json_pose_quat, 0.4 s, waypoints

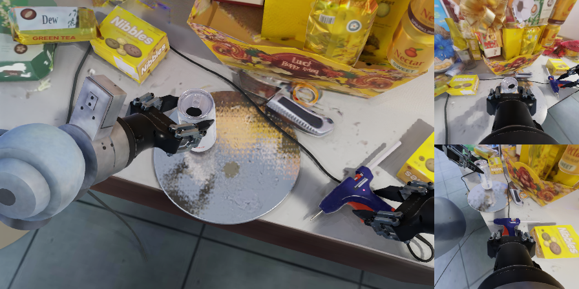R 436 -502 28, 31 47 -82, 84 -55 0, 47. L 481 -212 108, 71 -34 -62, -42 -91 0, 58. Camera 146 -347 710, 43 13 -89, 27 -96 -1
{"right": {"position": [0.436, -0.502, 0.028], "rotation": [0.141, -0.839, -0.455, -0.261], "gripper": 0.047}, "left": {"position": [0.481, -0.212, 0.108], "rotation": [0.096, 0.877, -0.195, 0.428], "gripper": 0.058}}

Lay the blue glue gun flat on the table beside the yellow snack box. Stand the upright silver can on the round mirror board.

{"right": {"position": [0.436, -0.502, 0.021], "rotation": [0.142, -0.840, -0.454, -0.261], "gripper": 0.037}, "left": {"position": [0.479, -0.215, 0.098], "rotation": [0.096, 0.878, -0.195, 0.426], "gripper": 0.046}}
